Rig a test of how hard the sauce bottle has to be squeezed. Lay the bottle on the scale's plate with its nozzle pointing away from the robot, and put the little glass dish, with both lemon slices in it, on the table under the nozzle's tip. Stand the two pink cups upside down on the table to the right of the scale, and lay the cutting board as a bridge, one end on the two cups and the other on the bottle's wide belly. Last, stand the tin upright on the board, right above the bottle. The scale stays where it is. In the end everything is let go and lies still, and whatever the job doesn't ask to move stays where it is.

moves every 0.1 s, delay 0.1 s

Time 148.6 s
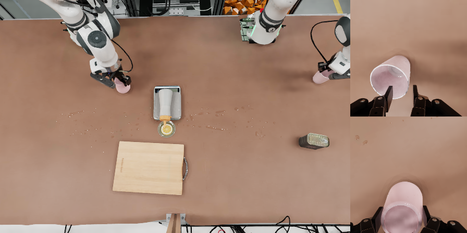C572 R419754379497600501412497548064e370601437 L683746392514597521401515498035e626598448

R504505498499500498519 L499526502500499503500
R503502498499500498519 L500520502
R503501498499500499519 L501514501
R502501499499500499513 L501510500
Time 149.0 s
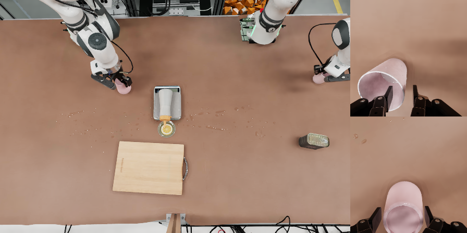C572 R420755378498600501412498548076e370602435 L683752392513597521401513498035e632599446

R501492500 L501507500
R501482501 L501506500
R501468501 L501505500
R499453502 L501505500
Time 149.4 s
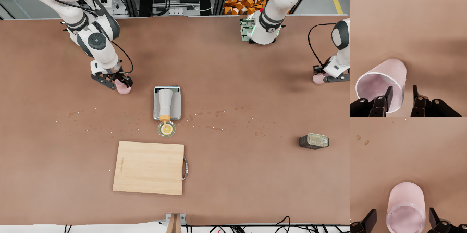C572 R421754378499600501412499548082e370601436 L683752392513597521401513498035e633599445

R512444500499499493500 L501505499500499501465
R525440498498499486500 L500505499500499501465
R544446497498498476500 L499503497500500501466
R559454497498498470500 L499501497500500501481
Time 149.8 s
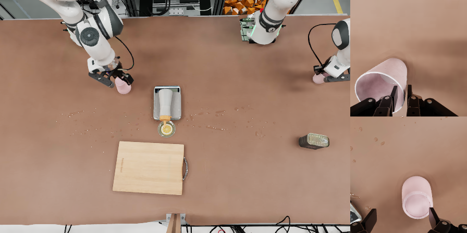C572 R426742375509600502413507549082e371599446 L683754393512597521401513497012e635600445

R569461496499498465500 L499500497500500500494
R573465493499498463500 L499499498500500500494
R576467489499499462500 L499498499501500500494
R579469487500499461500 L499498500
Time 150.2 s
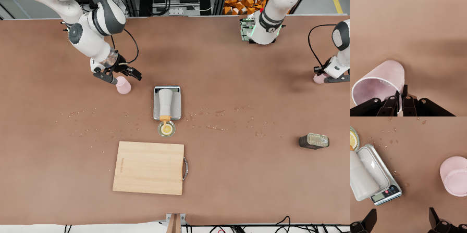C572 R448729374546589500422540549082e371599450 L683754392511597521401512497006e636600445

R582471487501499460500
R583472484501499459500 L500499502
R584473482501499459500 L500499503
R583472480500500459500 L500499502
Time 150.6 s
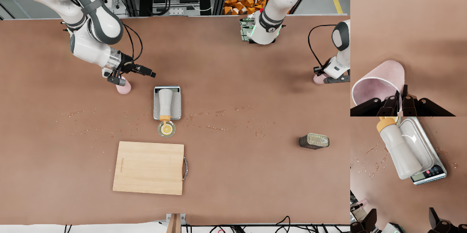C572 R467721372573568503440563549082e372600442 L683754392511597521401512497006e636600444

R583471479500501459500
R582470477499502458500
R577471477499502460500e515537435
R573473477499503463500e517542437
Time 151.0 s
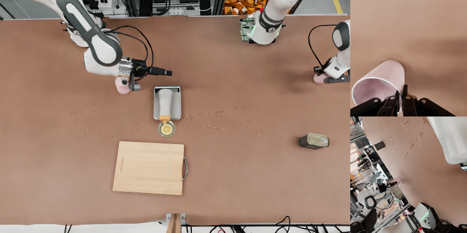C572 R490713369594534505468581550082e374606426 L683754392511597522401512497006e636600444

R559479479499503471500
R548484483499503478500
R532488487499504486500
R520489490498504491500
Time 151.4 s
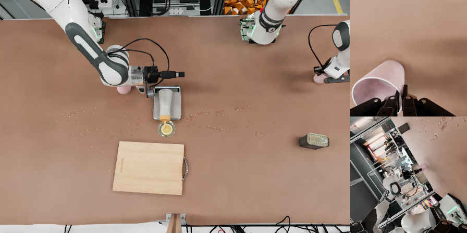C572 R506709365600505506492585552082e378617411 L683754392511597522401512497006e636600444

R512489493497504495500
R509488495497504496500
R508489496497504497500
R507490497498504497500
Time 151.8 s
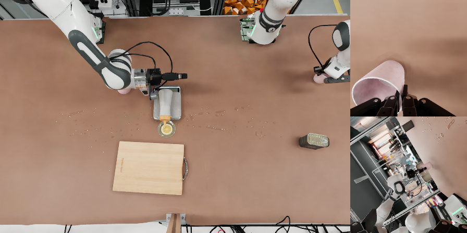C572 R507709364600503506495586552082e378619408 L683754392511597522401512497006e636600444

R506492499498503498500
R503494500
R501496499
R499497499
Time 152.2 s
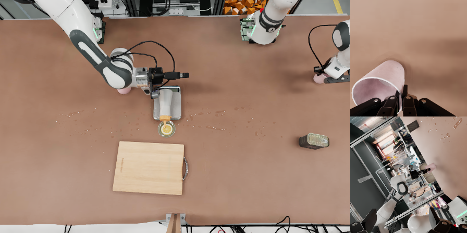C572 R509707364600501503498587550082e379619408 L683754392511597522401512497006e636600444

R498498499
R497498500
R497499500
R498499500
R498499501
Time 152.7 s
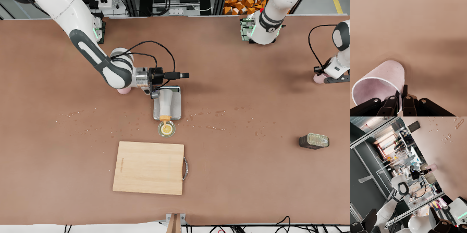C572 R509707363600500503498587550082e379619408 L683754392511597522401512497005e636600444

R498500502
R498501502
R498501502
R498502502
R498501502 L500491500
R499501502 L500483500
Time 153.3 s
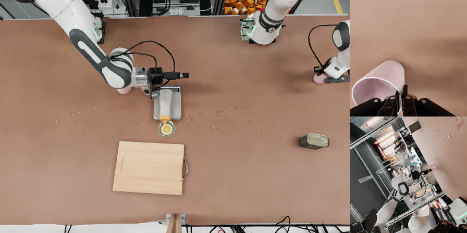C572 R509707363600501503498587550082e379619409 L683754392511597522401512496005e635600445

L496467500500501501494
L494452500500503501494
L473447497500504507494
L453448495500505512494
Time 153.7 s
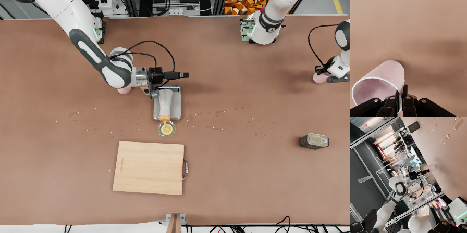C572 R509707364600501503498587550082e379619409 L680749391505597522400507493005e631599446

L434455492500505517494
L424462491500505521494
L422467490499504523494
L423470489499503525494
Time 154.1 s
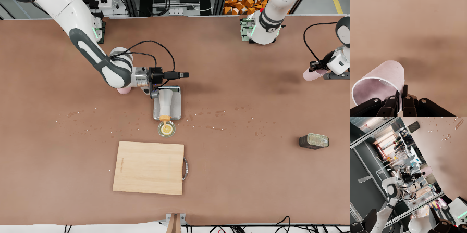C572 R509707364600501503498587550082e379619409 L658737387487596523401488495005e618597452

L424471488498503526495
L425471487498503526495
L424471486497502526494
L424471485497502526495
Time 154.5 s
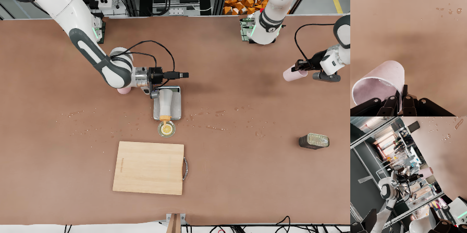C572 R509707364600501503498587550082e379619409 L628728383458588524409458495005e615597455

L424472485497502526495
L424473485497501526495
L424474484497501527495
L424476483497501527495
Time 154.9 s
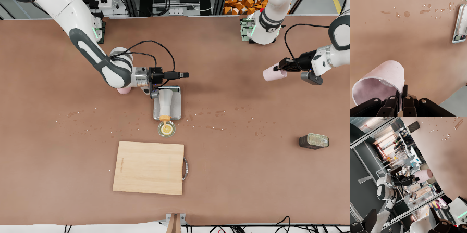C572 R509707364600501503498587550082e379619409 L605720379439576523421438496005e615597455

L424477482497500528495
L424479480498500528495
L423479479498500528495
L423480479498500528495
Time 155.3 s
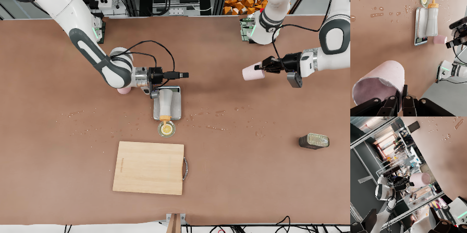C572 R509707364600501503498587550082e379619409 L576710374418554521444417497005e616598452

L422480478498500528495
L423480478498499528495
L429482479498499526495
L435485480498499524495
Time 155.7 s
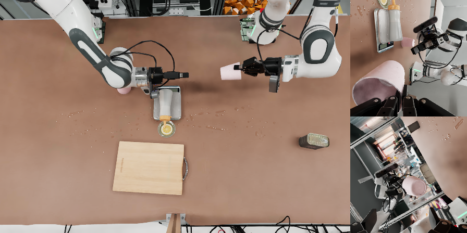C572 R509707364600501503498587550082e379619409 L553703371408533520466406497005e619599445

L451489482498499519495
L463492483498498515495
L481497485498498510495
L493501487497498506495
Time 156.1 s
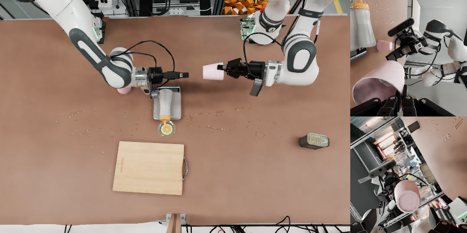C572 R509707364600501503498587550082e379619409 L535698367403514520486401497005e621601435

L501503489497498503495
L504504491497498501495
L504504492498498501495
L504504493498498501495
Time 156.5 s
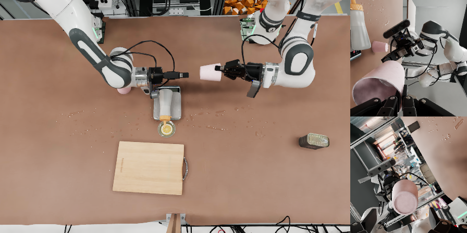C572 R509707364600501503498587550082e379619409 L534698367403512520487401498005e622602433

L504504493
L505504494
L505504494
L503503496
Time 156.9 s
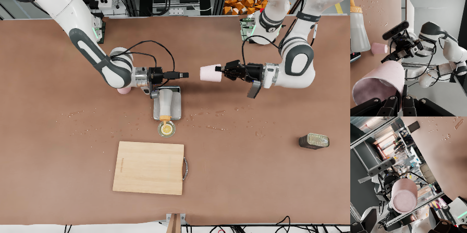C572 R509707364600501503498587550082e379619409 L535698366402511519489401499005e622602432

L501503498
L500502500
hold
hold
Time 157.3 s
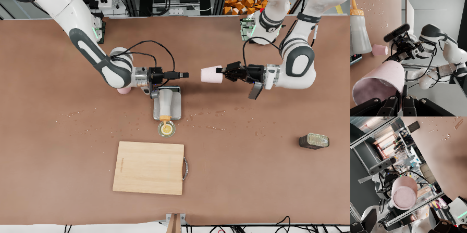C572 R509707364600501503498587550082e379619409 L536699365402511518489401499005e623603431

hold
R508500500
R516500499
R529500499
R540501498
R546502497
R549505495
